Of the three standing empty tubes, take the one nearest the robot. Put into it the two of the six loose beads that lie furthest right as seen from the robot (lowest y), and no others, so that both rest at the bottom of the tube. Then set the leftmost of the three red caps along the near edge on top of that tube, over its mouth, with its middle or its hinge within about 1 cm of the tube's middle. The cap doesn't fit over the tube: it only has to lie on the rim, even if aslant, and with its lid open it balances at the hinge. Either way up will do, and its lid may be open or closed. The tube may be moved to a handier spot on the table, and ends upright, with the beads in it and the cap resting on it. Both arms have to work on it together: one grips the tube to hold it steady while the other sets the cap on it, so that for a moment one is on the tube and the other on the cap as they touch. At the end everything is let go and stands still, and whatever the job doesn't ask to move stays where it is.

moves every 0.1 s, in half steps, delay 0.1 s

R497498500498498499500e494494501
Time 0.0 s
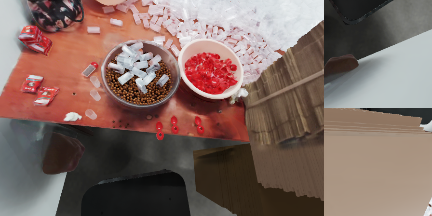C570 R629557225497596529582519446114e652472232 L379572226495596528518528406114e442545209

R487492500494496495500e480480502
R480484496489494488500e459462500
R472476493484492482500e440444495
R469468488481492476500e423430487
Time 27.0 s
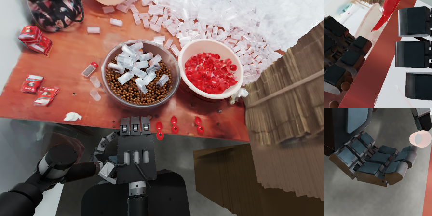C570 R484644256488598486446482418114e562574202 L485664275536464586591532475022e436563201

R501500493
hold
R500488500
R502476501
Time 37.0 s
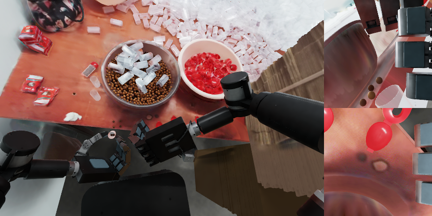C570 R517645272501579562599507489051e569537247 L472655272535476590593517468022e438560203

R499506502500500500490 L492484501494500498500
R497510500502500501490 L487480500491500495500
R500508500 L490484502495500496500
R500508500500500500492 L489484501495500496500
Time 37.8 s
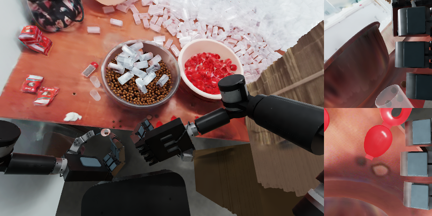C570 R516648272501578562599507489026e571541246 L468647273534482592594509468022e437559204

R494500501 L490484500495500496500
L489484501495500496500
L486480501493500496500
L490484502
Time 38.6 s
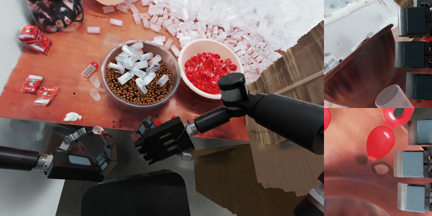C570 R516647273503579562599506489021e570540246 L462641274533488594594500467022e433556209

R496484492 L489492517497500497500
R495480483 L492498519496500499500
R494484488 L493500515
R494484488 L493498518498500499500
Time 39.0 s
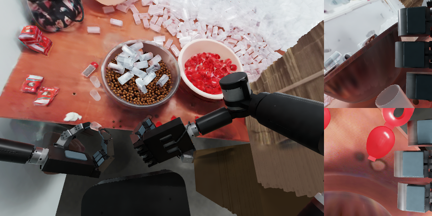C570 R516644271503579562599506489021e567535246 L460639277532491594594498467022e427555212

R496480486 L492498522497500497500
R494482488 L490498518
R495486491 L499488507
R496484492 L509478502
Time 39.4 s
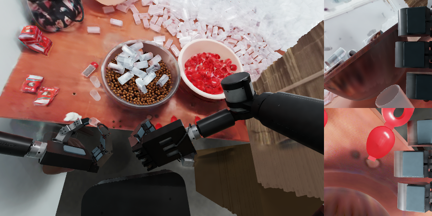C570 R515640269503579562599506489021e564531245 L459639281532492594594496467022e422554215

R496484492 L510476503
R494484492 L510476500
R494484492e500478503 L510474500
R495484493e502478504 L512476502
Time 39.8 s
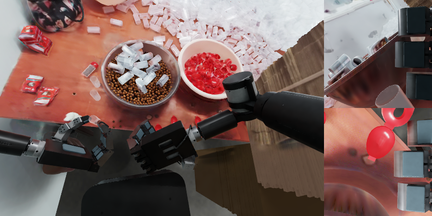C570 R514637267502579562599506489021e562527245 L461634282532492594594497467022e426552215

R497486495 L507486501
R497490495
R497492495
R498492496
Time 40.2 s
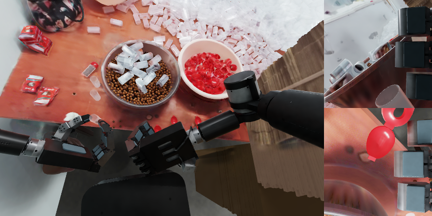C570 R514634266502579562599506489021e561524245 L462631282532492594594496467022e429550214

R498492496
R497494497
R497496497e509492508
R500496497e512490507
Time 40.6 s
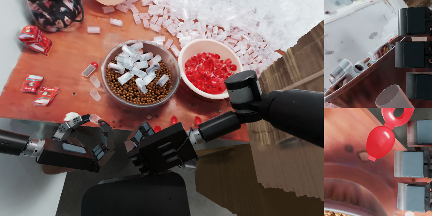C570 R514633265503579562599506489021e561523245 L462631282532492594594496467022e429550214

R498494499
R498494499
R500496497
R498496499
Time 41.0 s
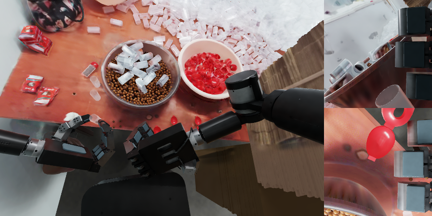C570 R513632264502579562599506489021e562521245 L462631282532492594594496467022e429550214

R497496497
R497496497
R498496499e511492506
R500494497e514490509
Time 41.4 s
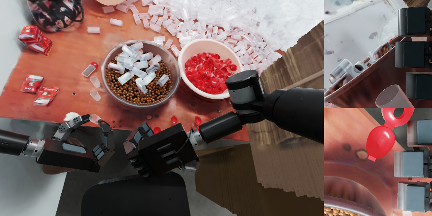C570 R513631264502579561599506489021e562520245 L462631282532492594594496467022e429550214

R500494497
R498496499
hold
hold
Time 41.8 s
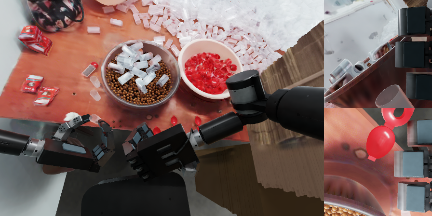C570 R513630263502579561599506489021e562518246 L462631282532492594594496467022e429550214

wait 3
R459472518499508504500e491486495
R371406550493526515500e470458480
R310346559487534526500e455436466
R343362535488524524500e464448471
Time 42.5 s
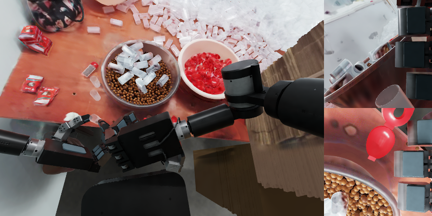C570 R495618270505582557596512475021e560513244 L462631282532492594594496467022e429550214

R431436511497508510500e486476486
R489490501
hold
hold
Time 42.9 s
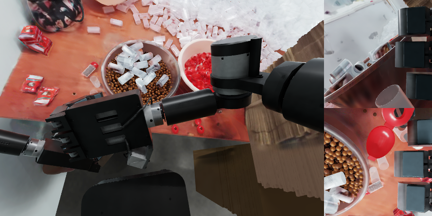C570 R480603273501584555593519469021e555507240 L462631282532492594594496467022e429550214

hold
R492500504499504502500e500504500
R466500513501514508500e498512499
R437500526501526514500e497522497
R423502535499538514500e495530496
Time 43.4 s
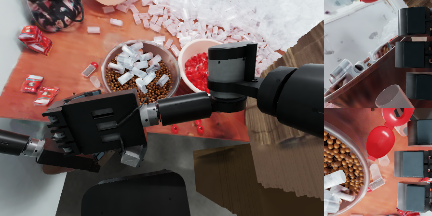C570 R477604274502583555591521465021e555508241 L462631282532492594594496467022e429550214

R423508541496546512500e495536493
R434518537488550508500e494542492
R453532526479550504500e493544489
R470544509474546497500e493542487
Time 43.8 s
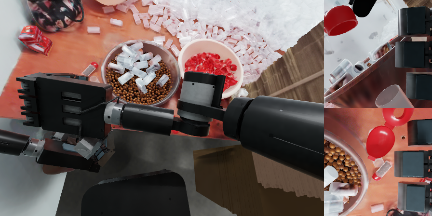C570 R460607284514586548569526433021e554517239 L462631282532492594594496467022e429550214

R481550492469540493500e494538488
R489550478469532493500e494534488
R495540475475522493500e496526489
R498524480484510495500e498514493
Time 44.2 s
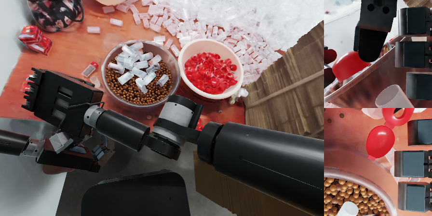C570 R457616283529593524549508413021e553524237 L462631282532492594594496467022e429550214

R499510492493504499500e500506497
hold
hold
hold
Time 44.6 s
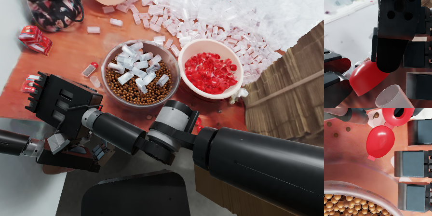C570 R457619281531593518546502411021e553526236 L462631282532492594594496467022e429550214

hold
R498502499
R497504497500498500500
R498504499
R498504499e513516506
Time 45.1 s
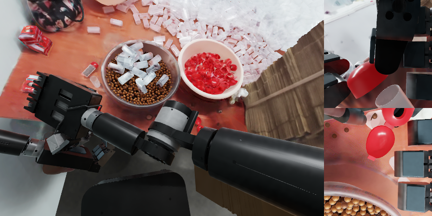C570 R456619281530593518546502411021e553527236 L462631282532492594594496467022e429550214

R498504499502498501500e516518508
R498504499
R502506501
R498504499499498502500
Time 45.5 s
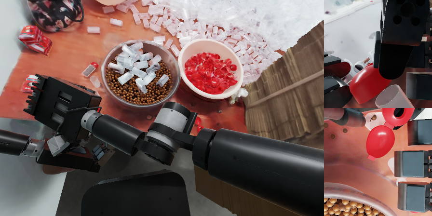C570 R455620280530593520547504412021e555530237 L462631282532492594594496467022e429550214

hold
R500504500e512516504
R500506500e515518504
R502506501
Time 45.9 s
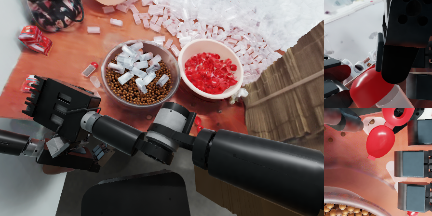C570 R455620279529594519548503412021e556531237 L462631282532492594594496467022e429550214

R503504503
R502504501
R500504500
R500506500
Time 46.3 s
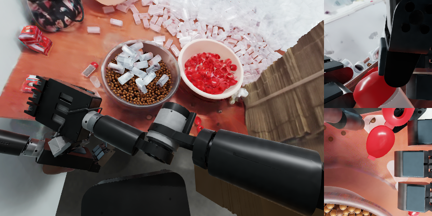C570 R455621280529594519548503412021e556533237 L462631282532492594594496467022e429550214

R500504500
hold
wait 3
R500502500
R500504500
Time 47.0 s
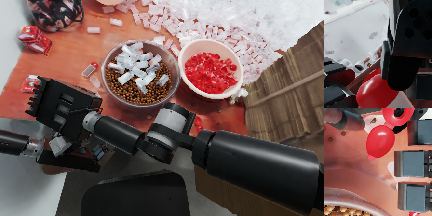C570 R455622280529594519548503412021e556533237 L462631282532492594594496467022e429550214

hold
R500502500
R500504500
hold
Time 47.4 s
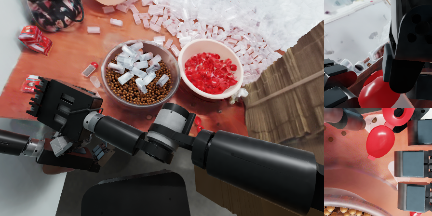C570 R455622280529594519548503412021e556534237 L462631282532492594594496467022e429550214

R500504500
R500504500
hold
Re507508501
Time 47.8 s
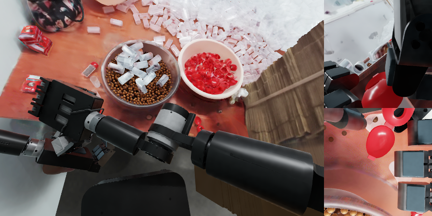C570 R455623280529594519548503412021e556535236 L462631282532492594594496467022e429550214

Re507508501
hold
hold
hold
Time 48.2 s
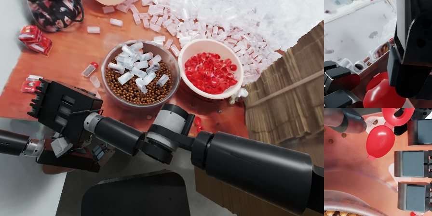C570 R455623279529594519548503412021e557535236 L462631282532492594595496468022e429550214

hold
hold
hold
hold
